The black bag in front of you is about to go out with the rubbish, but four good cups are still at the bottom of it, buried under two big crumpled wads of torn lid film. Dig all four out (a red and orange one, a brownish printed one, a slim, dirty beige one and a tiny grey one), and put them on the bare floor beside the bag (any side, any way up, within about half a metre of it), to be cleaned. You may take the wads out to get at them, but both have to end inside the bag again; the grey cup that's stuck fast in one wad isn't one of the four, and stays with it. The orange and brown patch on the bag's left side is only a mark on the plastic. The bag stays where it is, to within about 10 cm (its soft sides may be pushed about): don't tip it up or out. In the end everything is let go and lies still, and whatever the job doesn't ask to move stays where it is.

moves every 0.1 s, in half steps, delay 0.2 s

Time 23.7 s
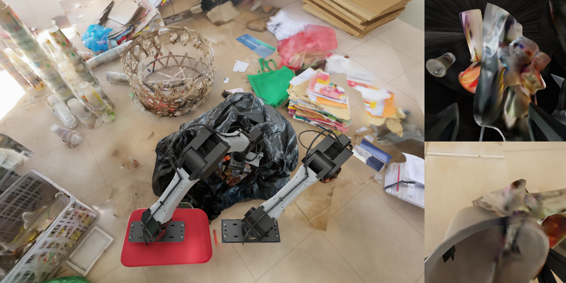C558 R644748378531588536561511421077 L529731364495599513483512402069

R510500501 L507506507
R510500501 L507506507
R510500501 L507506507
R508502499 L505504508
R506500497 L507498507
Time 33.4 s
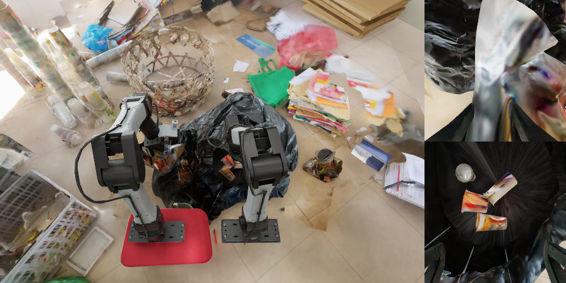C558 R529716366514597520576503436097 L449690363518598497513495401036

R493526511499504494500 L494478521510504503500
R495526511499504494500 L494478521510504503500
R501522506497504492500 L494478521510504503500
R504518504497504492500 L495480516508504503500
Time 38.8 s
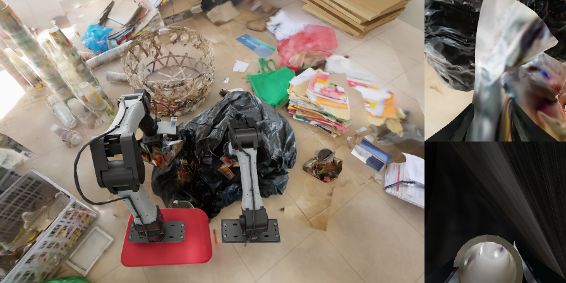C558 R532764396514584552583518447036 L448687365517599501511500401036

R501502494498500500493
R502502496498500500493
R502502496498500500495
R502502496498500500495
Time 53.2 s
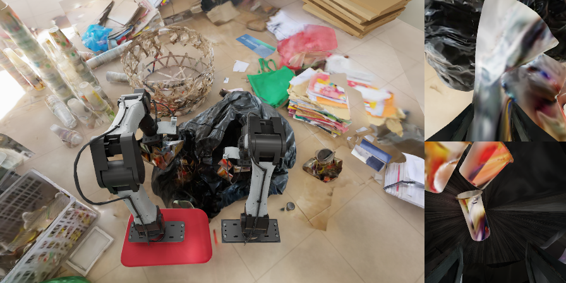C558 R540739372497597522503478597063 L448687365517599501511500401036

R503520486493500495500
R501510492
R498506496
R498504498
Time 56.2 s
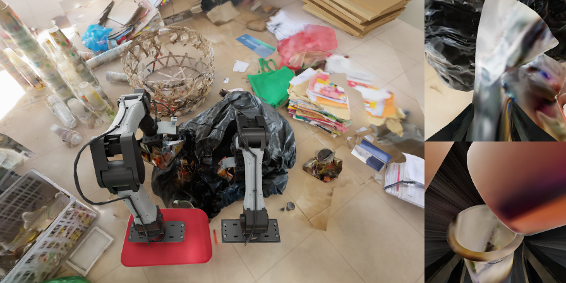C558 R542766370515599500488501599055 L448687365517599502511500401036

R504502496498500500493
R504500496498500500493
R504500498500500500493
R504500498500500500493
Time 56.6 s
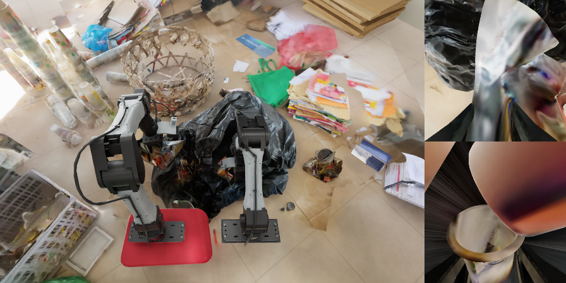C558 R543766370515599500488502599044 L448687365517599502511500401036

R502500496498500500493
R502500496500500500493
R500500498500500500493
R500500498500500500493
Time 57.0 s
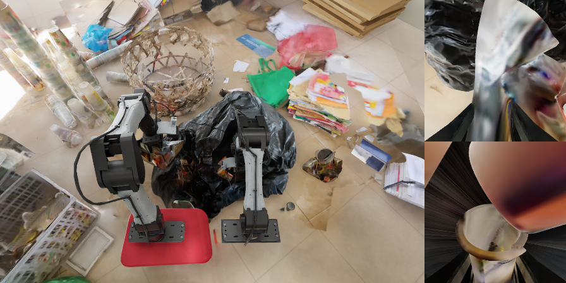C558 R543766370515599500487502599036 L448687365517599502511500401036

R500500498500500500493
R500500496500500500495
R500500496500502500506
hold
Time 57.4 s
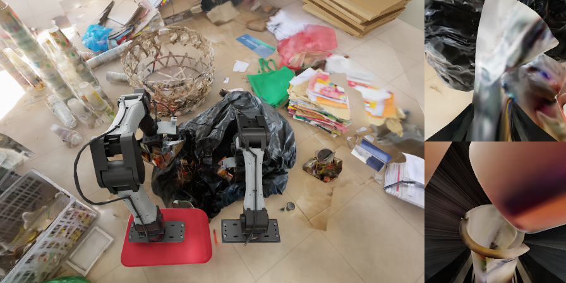C558 R543766370515599500487502599034 L448687365517599502511500401036

hold
hold
hold
hold
R500460496
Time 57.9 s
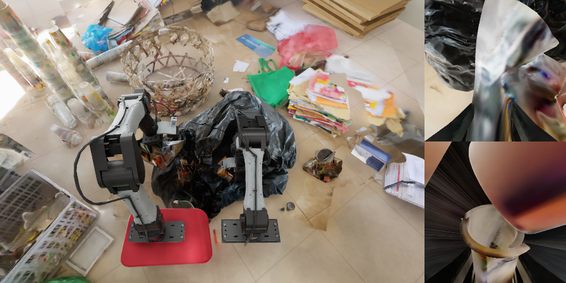C558 R543766370515599501487501599034 L448687365517599502511500401036

R500422496
R494380505502504500500
R489354533514508501500
R481342536518516502500
R474344518516522503500
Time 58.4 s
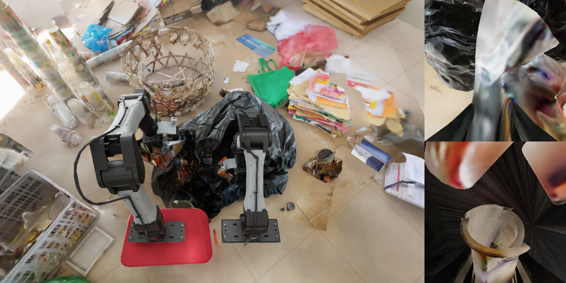C558 R543753366515599495489506599034 L448687365517599502511500401036

R484354497514532505500
R495360486514540505500
R520392476512544503500
R538424474512544503500
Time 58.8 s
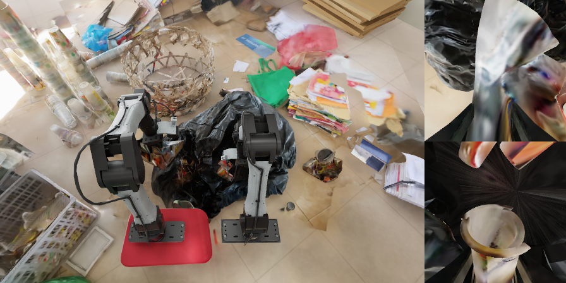C558 R542730363515599496502504600034 L448687365517599502511500401036

R548450472508540503500
R553462465504538504500
R555466467504536502500
R557468469504534502500
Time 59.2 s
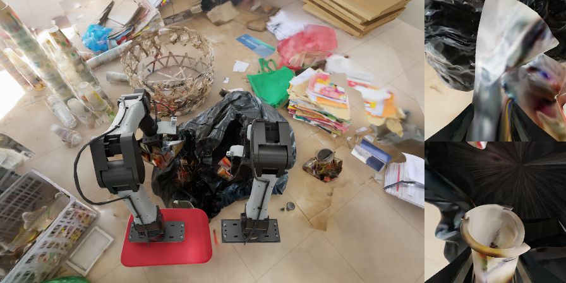C558 R549722357515599495522501598034 L448687365517599502511500401036

R559472468504534502500
R563472468504534502500
R565474468504534502500
R568478472506532499500
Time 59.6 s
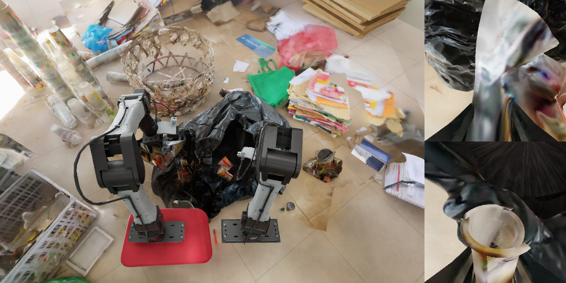C558 R562720349513599490543503590034 L448687365517599502511500401036

R570484474506530499500
R572488475504530500500
R551488487506520499500
R554496495506516497500
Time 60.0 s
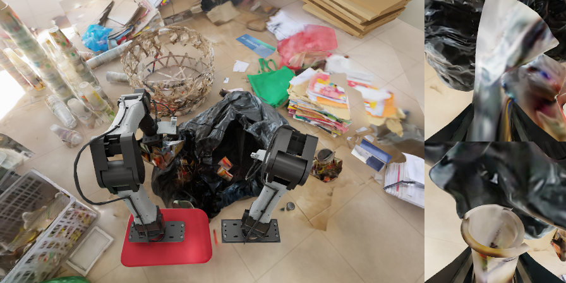C558 R572719343511599488558504581034 L448687365517599502511500401036

R566504498504516498500
R582510494502520500500
R567506506504514498500
R570508514508512495500
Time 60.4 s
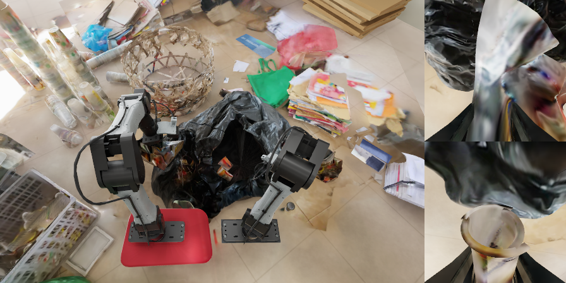C558 R581721337508599485569505572034 L448687365517599502511500401036

R578512515508514495500
R591520510506518495500
R573512511506512495500
R574512513506510495500
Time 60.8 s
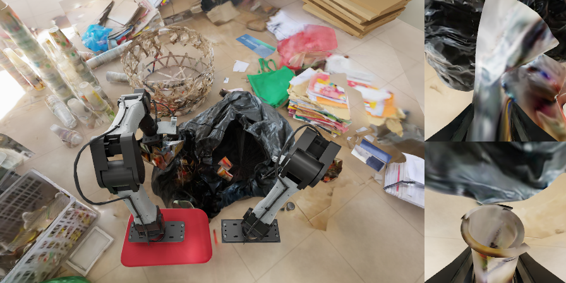C558 R591724335506599484577505563034 L448687365517599502511500401036

R580514513506512495500
R593520510506518495500
R573514509504512496500
R571516510504512496500
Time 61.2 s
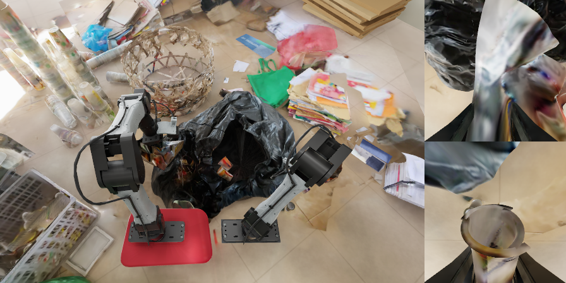C558 R604729333505599484584505554034 L448687365517599502511500401036

R577522509504514496500
R591530504504518496500
R568520502504514496500
R555530503504512496500
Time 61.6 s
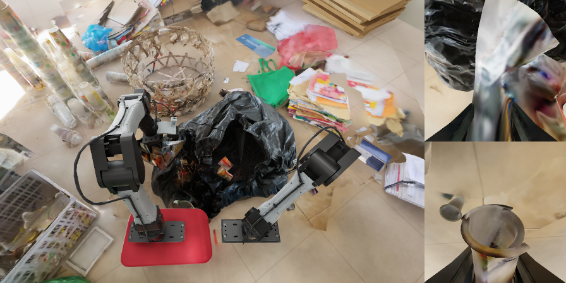C558 R613734333504599484588504548034 L448687365517599502511500401036

R551544507502510496500
R555562507502512498500
R547572506504510496500
R537572509503508494500
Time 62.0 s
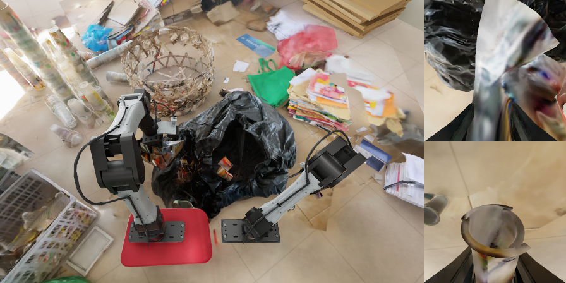C558 R621743330502599483591505541034 L448687365517599502511500401036

R527566512504504496500
R523544514
R523536514504502496500
R526530518503502494500
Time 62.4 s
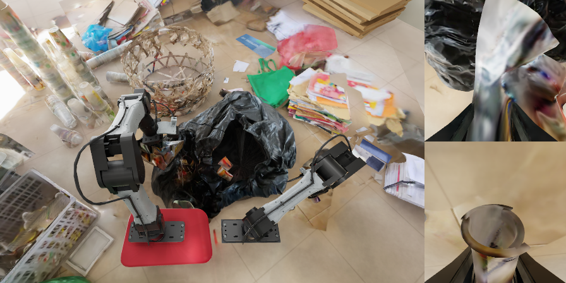C558 R622755330501599483592505539034 L448687365517599502511500401036

R526532518503502494500
R519528514504502496500
R519524514504502496500
R521516514503502494500
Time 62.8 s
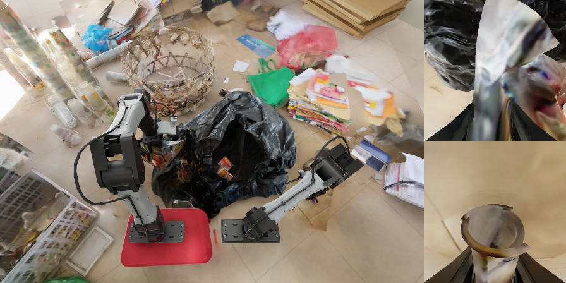C558 R623762330501598483592506538034 L448687365517599502511500401036

R524514516503502494500
R521514514503502494500
R521516514503502494500
R521514514504502496500
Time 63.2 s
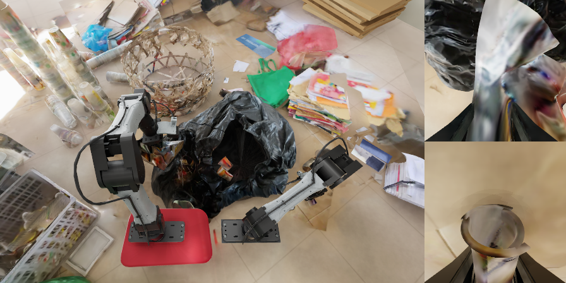C558 R623764330501599483592505538034 L448687365517599502511500401036

R521508514504502496533
R521502514503502494533
R521498514503502494516
R519498514504502496500
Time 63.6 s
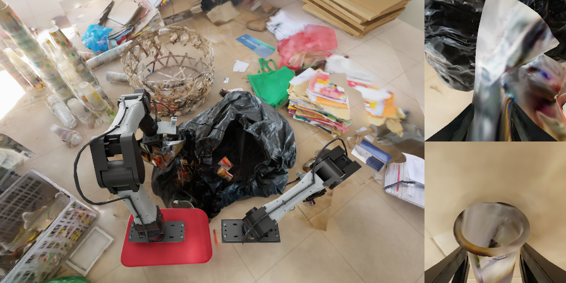C558 R623767330501599483592505538058 L448687365517599502511500401036

R519498512
R519498512
R515498511
R507500505
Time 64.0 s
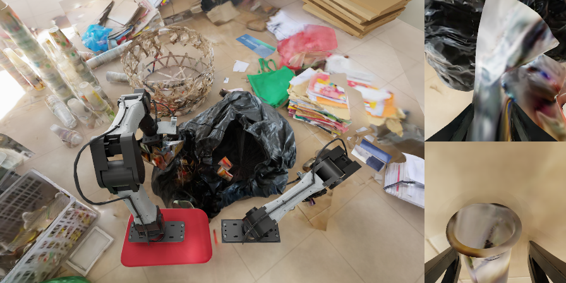C558 R624767331503599484593504538066 L448687365517599502511500401036

hold
hold
hold
hold
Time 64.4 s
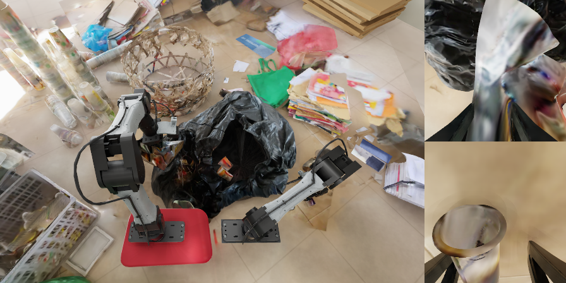C558 R626767332504599485593502537066 L448687365517599502511500401036

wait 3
R498460504
R497420508
R497376510
R512338519505498491500
R496332524507498491500
R468346521508496495500
